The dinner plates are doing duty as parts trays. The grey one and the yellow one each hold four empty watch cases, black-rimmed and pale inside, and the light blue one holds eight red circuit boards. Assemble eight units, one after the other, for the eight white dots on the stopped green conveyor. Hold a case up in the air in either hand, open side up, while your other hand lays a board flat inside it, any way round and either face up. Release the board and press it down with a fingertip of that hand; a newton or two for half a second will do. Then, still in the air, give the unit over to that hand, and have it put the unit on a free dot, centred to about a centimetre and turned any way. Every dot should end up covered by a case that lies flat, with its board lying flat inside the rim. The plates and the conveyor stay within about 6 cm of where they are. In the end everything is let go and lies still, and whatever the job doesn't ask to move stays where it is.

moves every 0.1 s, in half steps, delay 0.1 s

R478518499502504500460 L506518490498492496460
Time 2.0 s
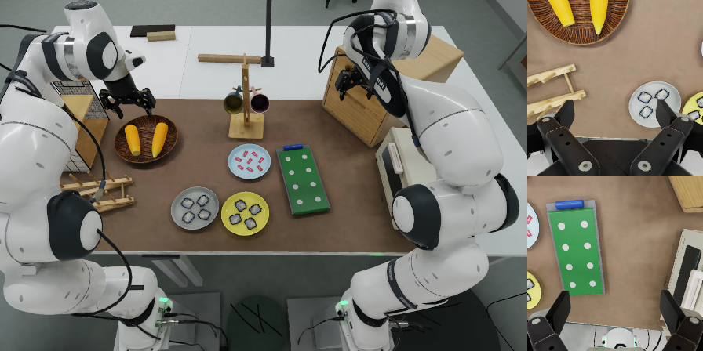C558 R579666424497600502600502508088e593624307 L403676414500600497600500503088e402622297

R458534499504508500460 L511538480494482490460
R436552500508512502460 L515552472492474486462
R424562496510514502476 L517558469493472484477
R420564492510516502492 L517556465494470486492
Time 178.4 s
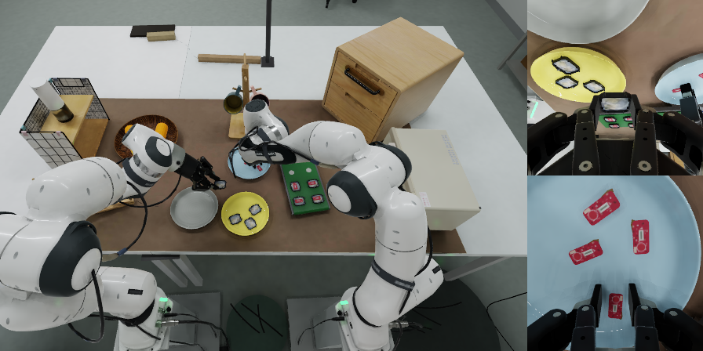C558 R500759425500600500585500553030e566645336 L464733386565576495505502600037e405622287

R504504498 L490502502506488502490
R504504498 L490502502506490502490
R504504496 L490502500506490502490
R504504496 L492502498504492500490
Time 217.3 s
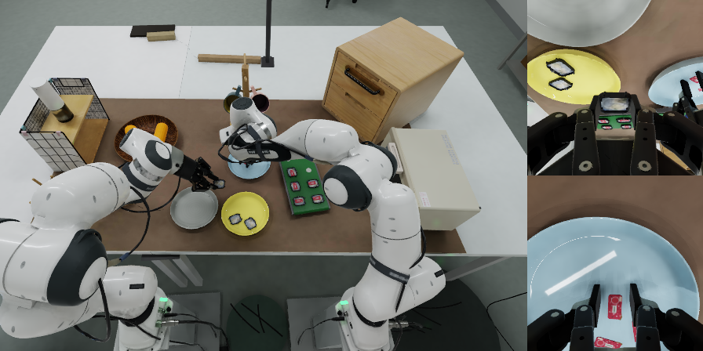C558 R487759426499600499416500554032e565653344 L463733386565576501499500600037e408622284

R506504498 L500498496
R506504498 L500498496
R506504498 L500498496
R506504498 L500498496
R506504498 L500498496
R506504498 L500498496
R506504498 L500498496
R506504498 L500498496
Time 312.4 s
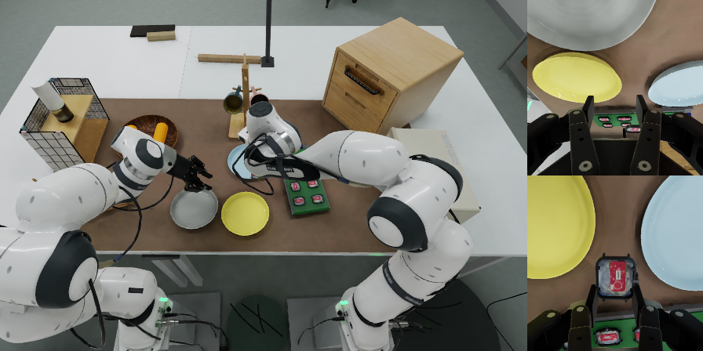C558 R506736397502600499498501600037e578627312 L458731386565576500499501600049e405622282

R573504522502488504490 L460486505502502512500
R555502518502490504490 L466486505502500508500
R557504518502490506490 L464484509502500508500
R559504520502488506490 L462482511502500510500
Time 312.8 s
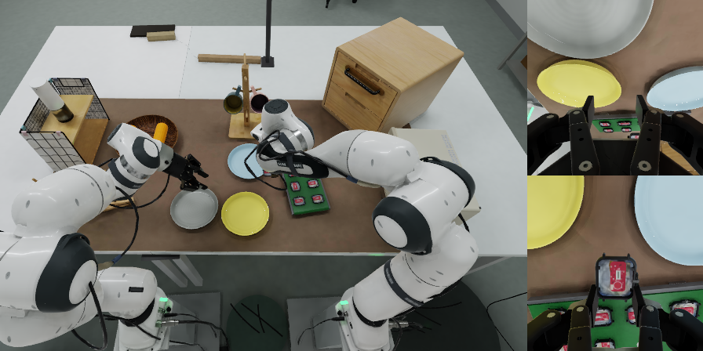C558 R518737401503600499496501600037e582626310 L453729386561579500499500600049e405622280

R571506524502486506490 L456480513502500512500
R555504520502488506490 L464482511502500510500
R557506522502488506490 L464482511500500510500
R561508522502488506490 L462482511500500512500
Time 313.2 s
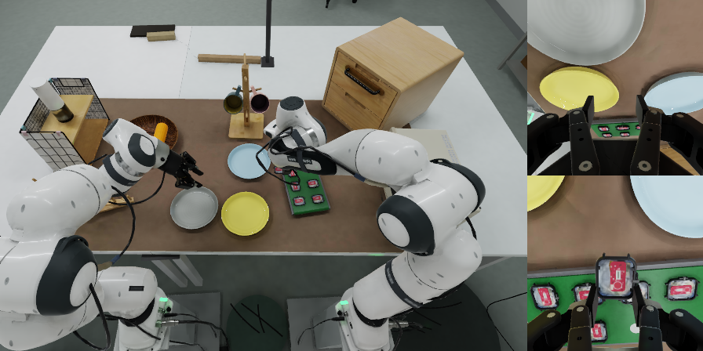C558 R528737404502600499493502600037e584625309 L449728387558582500499500600049e405622278

R571510526502488504490 L458480513500500514500
R553508522504490504490 L466482513502500510500
R555510524504490504490 L466480513502500510500
R557512524504488506490 L464482513500500512500
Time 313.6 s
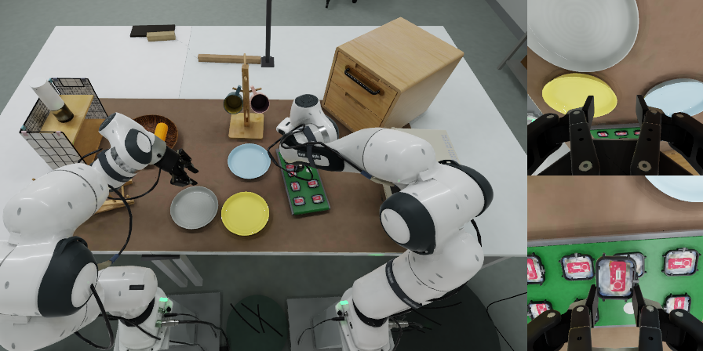C558 R539739408502600498492502600037e586625309 L445725388553585500499500600049e405622278

R569514528502488506490 L458480515500500514500
R555512524502488504490 L466482513500500510500
R555518526504490504490 L466482513500500510500
R547524525504490504490 L468484511500500510500
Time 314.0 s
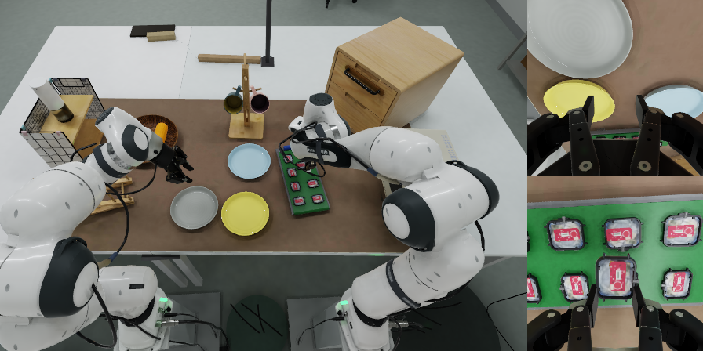C558 R550741411502600498490502599037e588625309 L441723389549587500499500600049e406622277

R547530525504490504490 L468484511500500510500
R537528523502490504490 L474486511502500508500
R519536519502490504490 L474486511502500508500
R504540516502490504490 L474486509500500508500
